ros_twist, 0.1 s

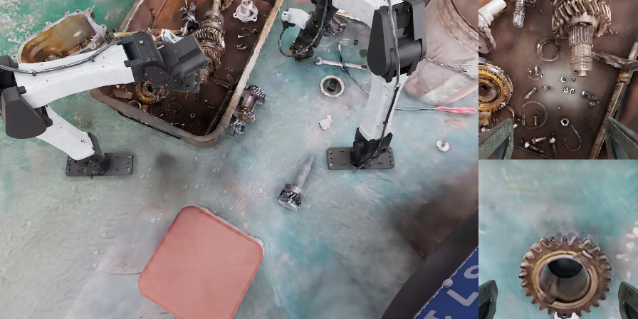R 370 -244 59, 3 19 -98, 90 -43 -6, 93. L 193 123 172, 46 -5 -89, -13 -99 -1, 74. Camera -240 -30 894, 27 0 -96, -2 -100 -1

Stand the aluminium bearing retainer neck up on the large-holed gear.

right_twist: {linear: {x: 0.040, y: 0.034, z: 0.174}, angular: {x: 0.34, y: -0.23, z: -0.54}}
right_gripper: {position: 0.093}
left_twist: {linear: {x: 0.000, y: 0.000, z: 0.000}, angular: {x: 0.00, y: 0.00, z: 0.00}}
left_gripper: {position: 0.074}
